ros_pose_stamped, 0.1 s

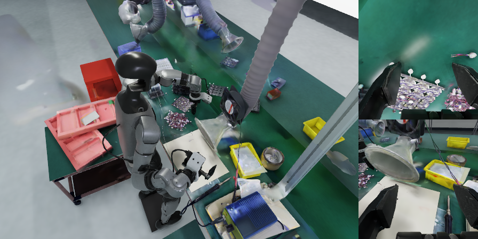R 171 -279 162, 89 39 -25, 39 -92 -3, 80. L 346 118 12, 3 -3 -100, -63 -78 0, 74. Camera -109 -632 892, 28 60 -74, 90 -43 0
right_pose: {position: {x: 0.1712, y: -0.2788, z: 0.1623}, orientation: {x: -0.777, y: -0.150, z: -0.597, w: 0.135}}
right_gripper: {position: 0.0798}
left_pose: {position: {x: 0.3459, y: 0.1181, z: 0.0122}, orientation: {x: 0.942, y: -0.334, z: 0.019, w: 0.008}}
left_gripper: {position: 0.0736}

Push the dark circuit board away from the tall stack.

right_pose: {position: {x: 0.1712, y: -0.2787, z: 0.1623}, orientation: {x: -0.776, y: -0.151, z: -0.597, w: 0.135}}
left_pose: {position: {x: 0.3432, y: 0.1257, z: 0.0064}, orientation: {x: 0.943, y: -0.334, z: 0.011, w: 0.006}}
left_gripper: {position: 0.0741}
